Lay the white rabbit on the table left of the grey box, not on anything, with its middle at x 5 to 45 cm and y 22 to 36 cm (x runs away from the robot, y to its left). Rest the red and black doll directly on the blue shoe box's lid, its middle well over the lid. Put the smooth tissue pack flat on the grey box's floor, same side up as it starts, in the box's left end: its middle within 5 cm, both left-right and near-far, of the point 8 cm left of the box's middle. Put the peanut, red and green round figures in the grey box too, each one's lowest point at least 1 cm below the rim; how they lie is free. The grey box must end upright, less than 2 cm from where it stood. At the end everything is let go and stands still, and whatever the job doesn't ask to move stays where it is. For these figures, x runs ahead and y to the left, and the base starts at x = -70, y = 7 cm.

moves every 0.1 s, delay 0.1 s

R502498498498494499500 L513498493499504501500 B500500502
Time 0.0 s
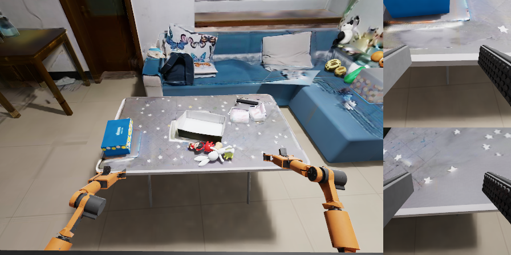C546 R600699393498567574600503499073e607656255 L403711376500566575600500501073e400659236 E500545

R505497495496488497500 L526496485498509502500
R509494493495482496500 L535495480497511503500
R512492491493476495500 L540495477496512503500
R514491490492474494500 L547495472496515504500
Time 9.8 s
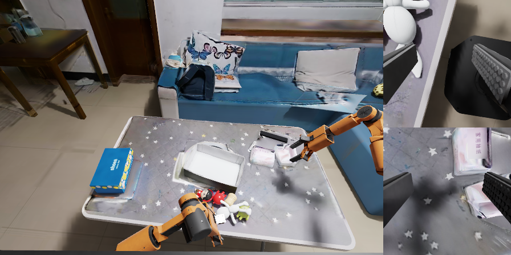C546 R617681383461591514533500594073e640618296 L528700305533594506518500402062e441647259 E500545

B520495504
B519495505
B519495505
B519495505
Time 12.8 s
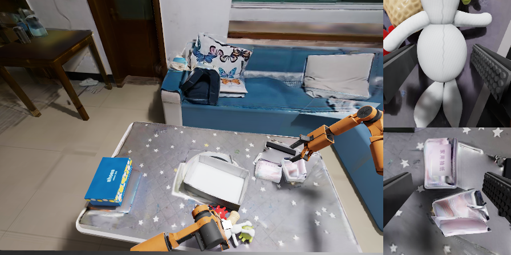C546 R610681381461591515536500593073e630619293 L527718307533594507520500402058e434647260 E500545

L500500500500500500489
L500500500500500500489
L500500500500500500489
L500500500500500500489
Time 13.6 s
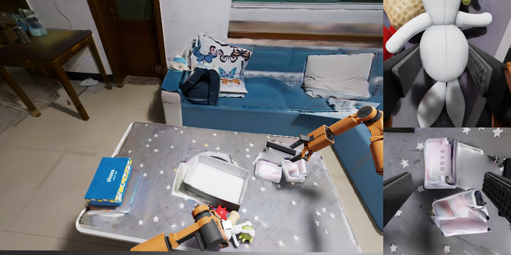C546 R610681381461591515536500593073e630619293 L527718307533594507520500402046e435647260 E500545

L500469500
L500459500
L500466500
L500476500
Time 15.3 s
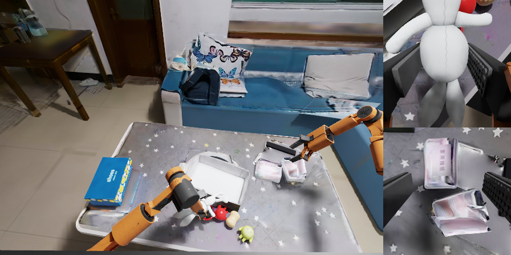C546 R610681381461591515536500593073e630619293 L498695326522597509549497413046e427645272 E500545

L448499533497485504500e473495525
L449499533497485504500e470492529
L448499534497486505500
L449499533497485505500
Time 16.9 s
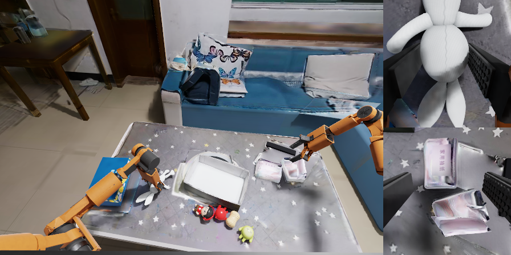C546 R610681381461591515536500593073e630619293 L447718360503600506586500449054e404640289 E500545

hold
hold
hold
L501489500
L500479500
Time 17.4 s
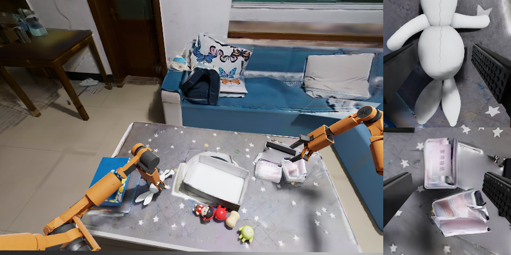C546 R610681381461591515536500593073e630619293 L447716360503600506586500449061e403639290 E500545

L500462501
L501448500
L514454495500511500500
L525464488500521501500
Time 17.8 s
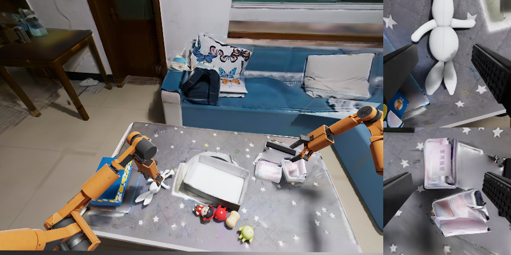C546 R610681381461591515536500593073e630619293 L448699359503600506584500446061e404637293 E500545

L532479485500525500500
L534494483500528500500e503493510
L535499483500528500500e504492510
L535500482500528500500
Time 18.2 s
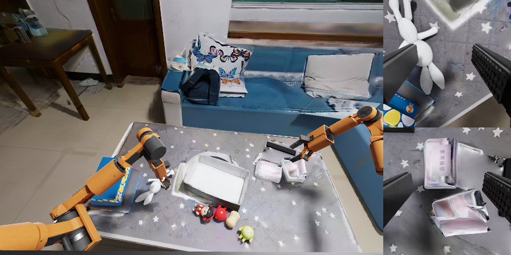C546 R610681381461591515536500593073e630619293 L462692352505600504556500417061e407634297 E500545

L535500482500528500500
L535499482500528501500
L535499482499528501500
L535499482499528500500
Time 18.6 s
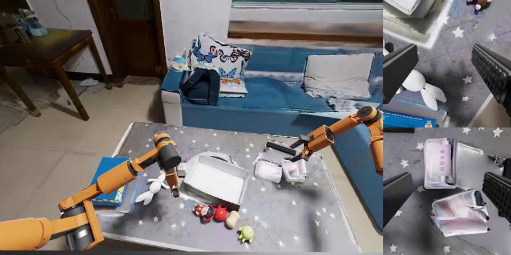C546 R610681381461591515536500593073e630619293 L477692344505600501515500401061e412631300 E500545

L535499483500528500500e526495499
L536499483500528500500e530496496
L536503482500527500500
L534508482500526500500
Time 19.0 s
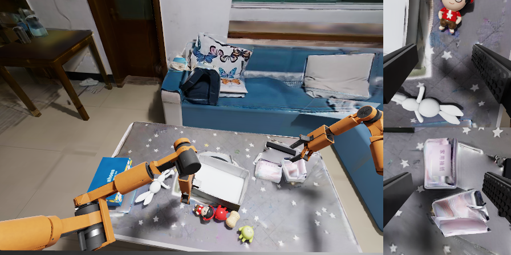C546 R610681381461591515536500593073e630619293 L492692336505600498472500404061e422628301 E500545

L520516491500514500500
L506522498e511510484
L500513500e508510486
L500503498
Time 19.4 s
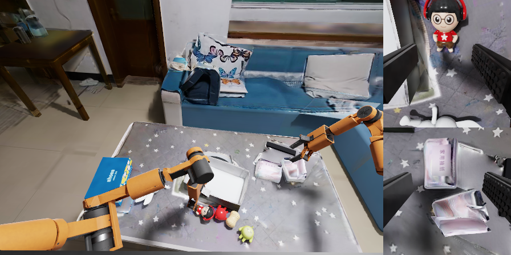C546 R610681381461591515536500593073e630619293 L499699333504600497455500411061e428628299 E500545

hold
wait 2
L501510500500501501500
L502519501500502501500
L503527501501503501500
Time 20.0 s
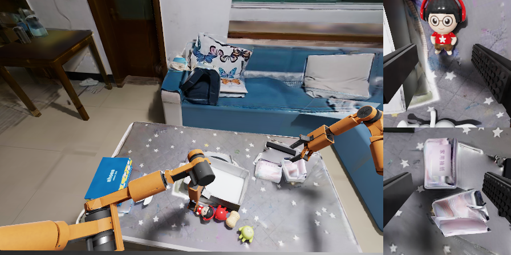C546 R610681381461591515536500593073e630619293 L500702332504600497454499411061e430629297 E500545

L504533500501503501500e512507486
L503528499e512507484
L502520499
L501517499
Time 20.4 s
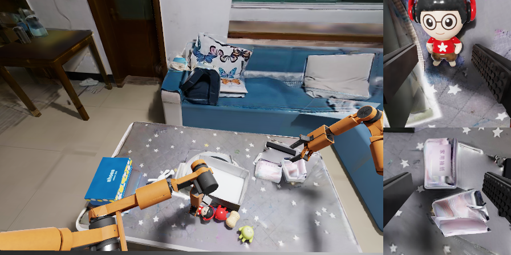C546 R610681381461591515536500593073e630619293 L501714332502600498451499413061e433631293 E500545

L501515500
L500508500500500500494
L500502500500500500494e503502495
L500500499500500500489e503502495
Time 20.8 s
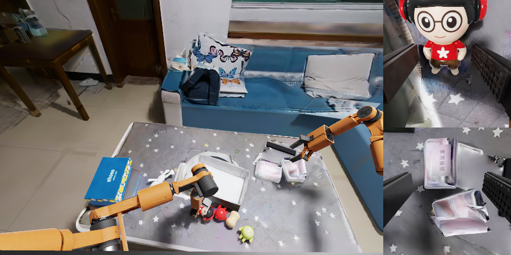C546 R610681381461591515536500593073e630619293 L501719333502600498451499413058e434631292 E500545

L500500499500500500489
L500500500500500500489
L500500500500500500489
L500500500500500500489
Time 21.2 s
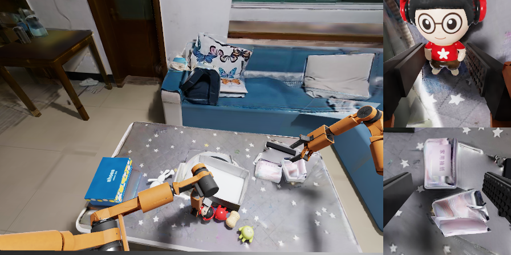C546 R610681381461591515536500593073e630619293 L501719332502600498451500413044e435632291 E500545

L500500500500500500489
L500500500500500500494
L499500500500500500494
L500489500500500500494
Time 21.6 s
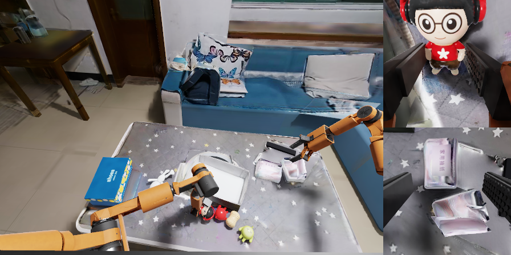C546 R610681381461591515536500593073e630619293 L501719332502600498451500413043e435632291 E500545

L500478500500500500504
L500463500
L501450500
L500459500
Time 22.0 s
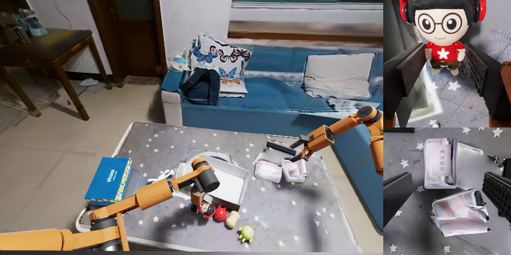C546 R610681381461591515536500593073e630619293 L501707332502600498451499413043e434631292 E500545

L499472500
L500486501
L500497501
hold
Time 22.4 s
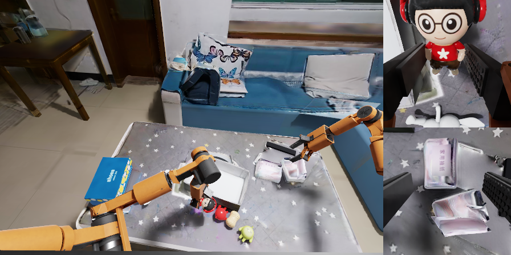C546 R610681381461591515536500593073e630619293 L501697332502600498451500413043e435629294 E500545

hold
L500489500
L500478500
L480477504500494500500
L460480509500489500500
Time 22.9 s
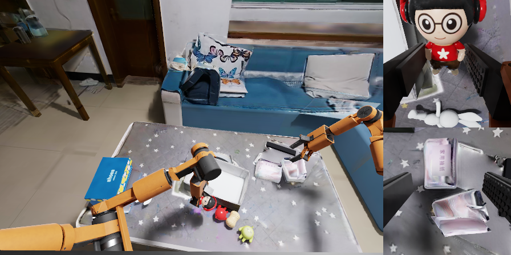C546 R610681381461591515536500593073e630619293 L500691333503600498453500412043e433629295 E500545

L448490512500487500500
L440499513500485500500
L439501513500484500500e453510501
L439500513500484501500e453507502
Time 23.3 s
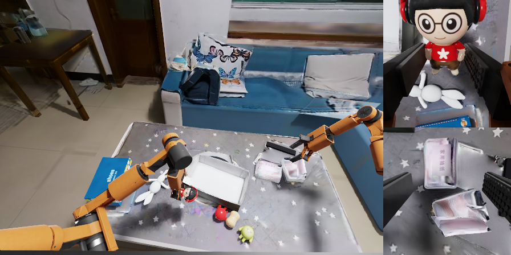C546 R610681381461591515536500593073e630619293 L478687338504600499472500404043e420634295 E500545

L438502513499484501500
L439501514500484500500
L440500512500484500500
L440500512500484500500
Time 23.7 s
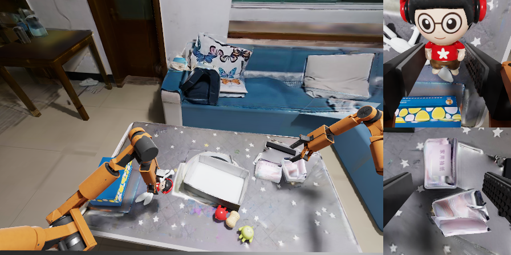C546 R610681381461591515536500593073e630619293 L452687345503600500497500400043e402636294 E500545

L440500513500484501500
L440500513500484501500
L440500512500485500500
L441500512500485500500
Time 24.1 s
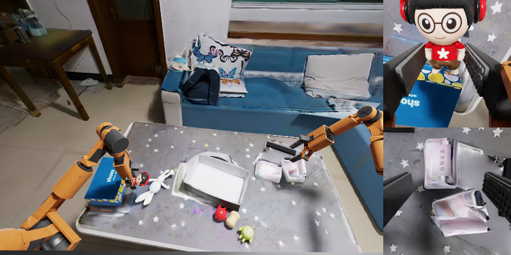C546 R610681381461591515536500593073e630619293 L423687351503600500524500403043e386637291 E500545

L440500513500484500500
L440500513500484500500
L442500513500484500500
L444500512500485500500
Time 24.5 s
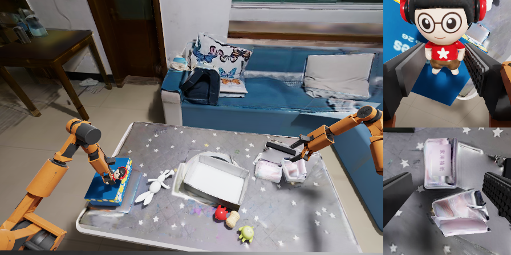C546 R610681381461591515536500593073e630619293 L401687357503600501544500410043e376635289 E500545

L460508508500490501500
L476517505500494501500
L490518502500497500500
L497517500
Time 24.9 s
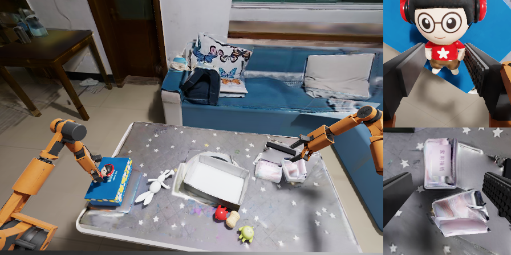C546 R610681381461591515536500593073e630619293 L386691360503600502556500417043e370634288 E500545

L499509500500500500516
L500501499500500500516
L500499500500500500512
hold
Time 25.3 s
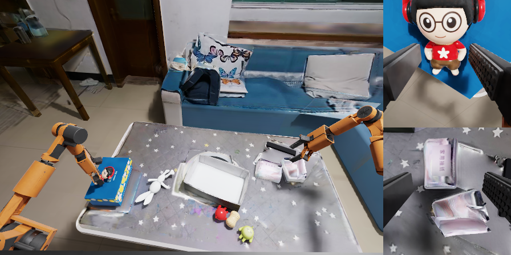C546 R610681381461591515536500593073e630619293 L386695360503600502556500417056e370634287 E500545

hold
hold
R495507499500499499500 L500489500500500500505
R490514498499499498500 L500480500500500500505
R483525498499499497500 L500464501500500500512
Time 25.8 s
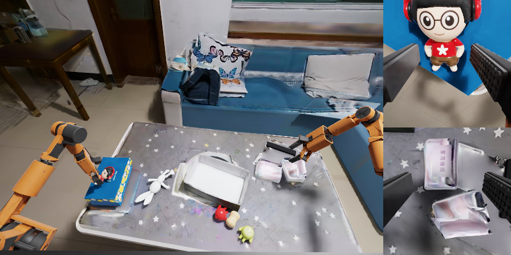C546 R608683381462591515536500593073e629620293 L385692360502600501556500417059e370634288 E500545

R479535499499498497500 L500452500500500500510
R484530500 L500461501501500500510
R490520502 L500473500500500500506
R496510501 L500486501
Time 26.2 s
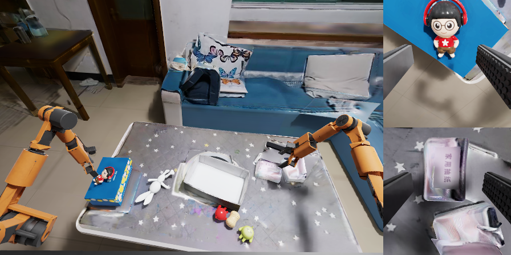C546 R600695381464593513533499594073e624623294 L386676360503600502556500417070e370630293 E500545

R498502500 L500496501
hold
hold
R498508500
R496516501500501500500
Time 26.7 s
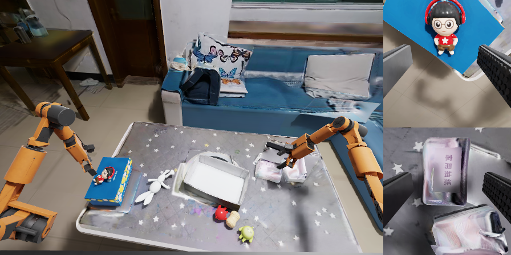C546 R600697382465593513534499594073e622624294 L386673361503600502556500417071e370629294 E500545

R492523502
R490526503500501500500
R492522502
R493517502
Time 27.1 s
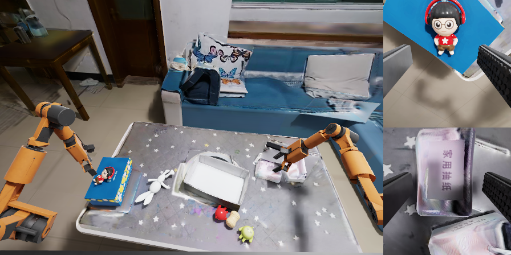C546 R597707382465593514535499594073e619625294 L386673361503600502556500417071e370629294 E500545

R494514502
R494513502
R497507501500500500495
R499501500500500500495
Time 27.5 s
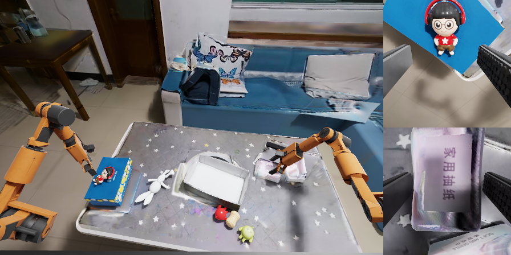C546 R595712383465593514536500593073e617625296 L386673361503600502556500417071e370629294 E500545

R500500500500500500495
R500501500500500500493
R500501500500500500495
R500500500500500500493
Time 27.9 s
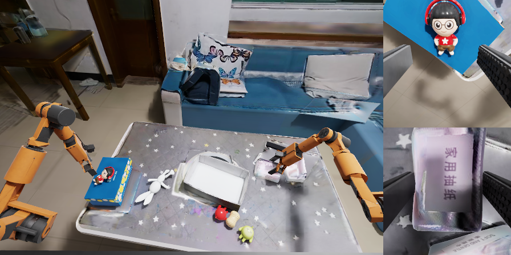C546 R595713383465593514535500594069e616625296 L386673361503600502556500417071e370629294 E500545

R500499500500500500493
R500500500500500500495
R500489500500500500506
R500478500
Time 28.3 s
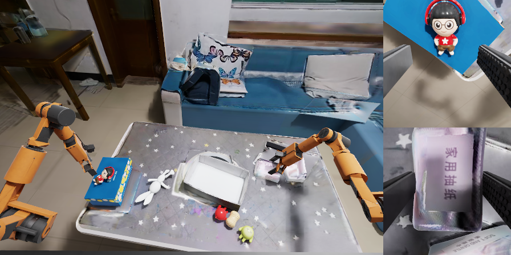C546 R595712382465593513535500594068e617625296 L386673361503600502556500417071e370629294 E500545

R499461500500501500500
R497446500500502500500
R477457498500513500500
R458471496501523500500
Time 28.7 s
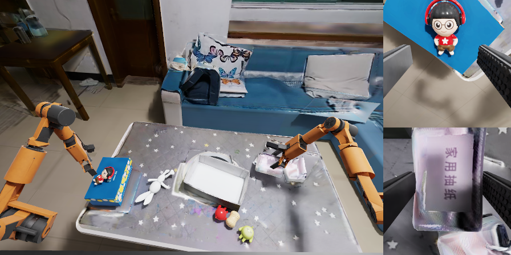C546 R592695383466593515542500591068e618626294 L386673361503600502556500417071e370629294 E500545

R449487493501525500500
R446500492500527500500
R446502492500528500500
R445500492501528500500
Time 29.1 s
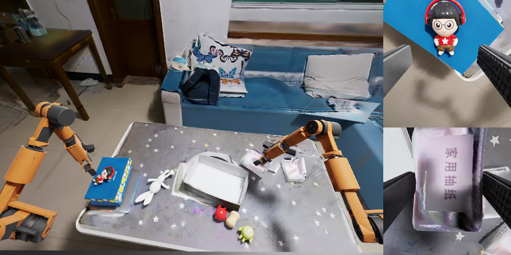C546 R572690381475593528576501566068e608635286 L386673360503600502556500417071e370629294 E500545

R444500493501528499500
R445501493500527499500
R443500493500527500500
R444499493500528500500
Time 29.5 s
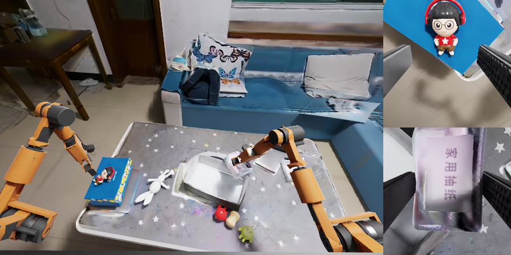C546 R549691378490593536597500525068e586640283 L386673360503600502556500417071e370629294 E500545

R444499492500528500500
R444499492500528499500
R444498493500527499500
R445498493501526500500
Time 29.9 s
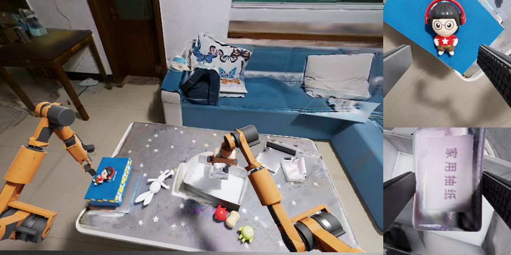C546 R525691375508593536598500480068e560636284 L386673360503600502556500417071e369629294 E500545

R463505496501517500500
R479513497500507500500e489489508
R493508500e501495508
hold
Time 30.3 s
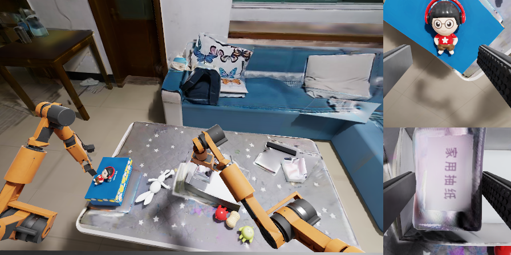C546 R511694373515593534591500459067e546629286 L385673360503600502556500417071e369629294 E500545

hold
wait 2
R501511500
R501523500
R501531500
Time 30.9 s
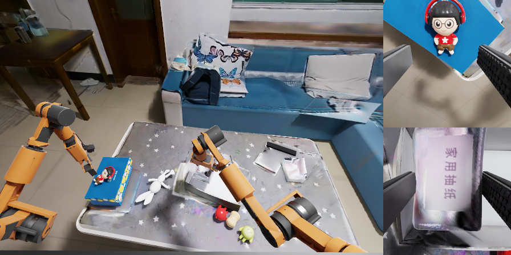C546 R511697374515593535591501459067e547629287 L386673361503600502556500417071e369629294 E500545

R501536499
R500528499e506500505
R500519500e506499507
R501509500500499499514
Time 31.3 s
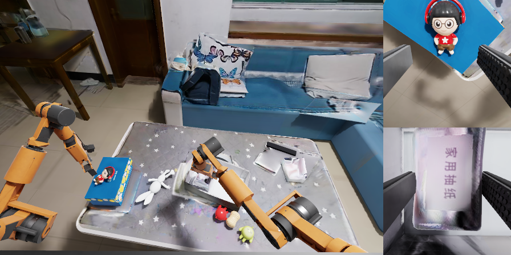C546 R511711373515593534591500459067e548630286 L386673361503600502556500417071e369629294 E500545

R500501500500500500506
R500499500500500500505
hold
R500497500
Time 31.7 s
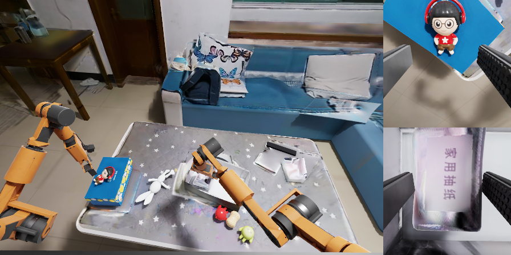C546 R511712374515593534591500459071e549630287 L386673361503600502556500417071e369629294 E500545

R500495500e507499506
R500492499e508499507
R500490500
R501494501
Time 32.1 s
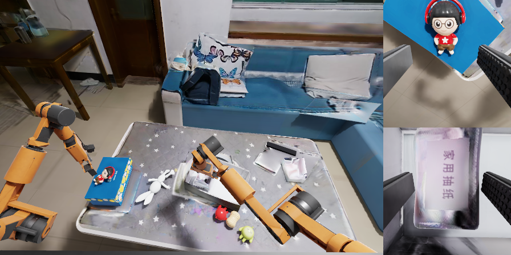C546 R511709374516593534591500459072e551630289 L386673361503600502556500417071e370629294 E500545

hold
hold
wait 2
R500489500
R500479500
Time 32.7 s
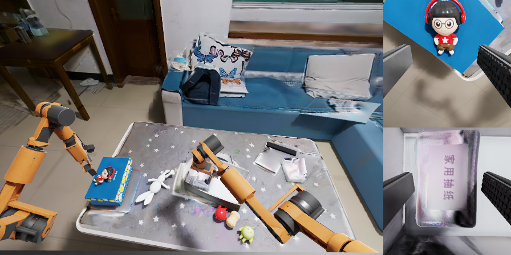C546 R511707374516593534591499459072e551630289 L386673361503600502556500417071e369629294 E500545

R503469492500502501500
R507461485499503501500
R515476468499506501500e517514491
R524495451498510501500e523524478
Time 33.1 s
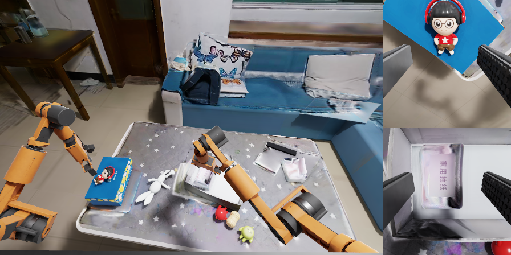C546 R513693369515593534590501456072e554632287 L385673360503600502556500417071e369629294 E500545

R526500447497510501500
R527501445497510501500
R526499446498510502500
R525499447498510502500
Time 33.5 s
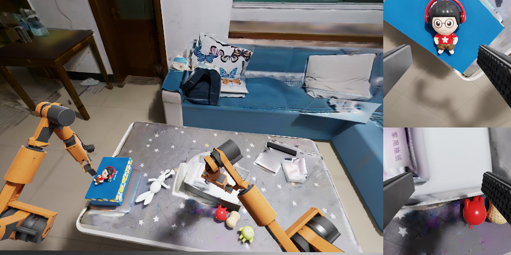C546 R524693346518594527582501443072e562642276 L386673360503600502556500417071e369629294 E500545

R526501447498510501500
R526501446498509501500
R525499446498509501500
R526500446497510501500
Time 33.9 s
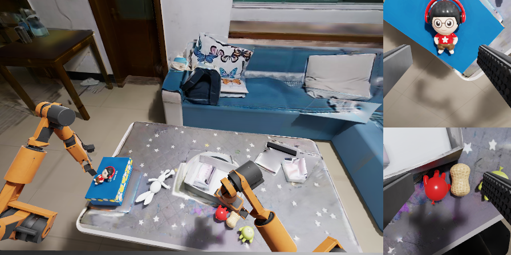C546 R534692323520596522573501431072e569649260 L386673360503600502556500417071e370629294 E500545

R526505450498510502500
R525509454498509501500
R517516475498505500500
R508522497
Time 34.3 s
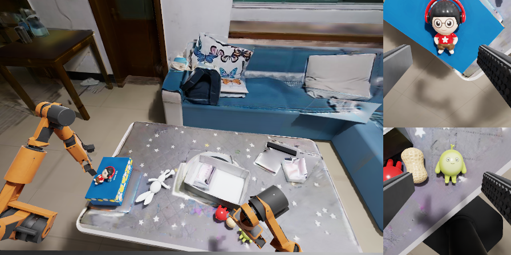C546 R544695303521596516563500422072e575654245 L386673361503600502556500417071e370629294 E500545

R503513501
R501503500
hold
hold
